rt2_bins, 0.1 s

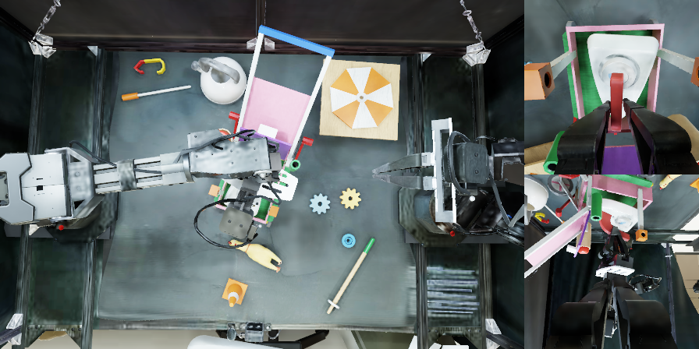R 58 -197 335, -1 85 -53, -100 -1 -1, 0. L 50 12 190, -14 8 -99, 32 95 3, 10. Camera 11 3 855, 8 -1 -100, 1 -100 2

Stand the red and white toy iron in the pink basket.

0 128 128 128 128 128 129 255 126 130 127 119 127 127 255
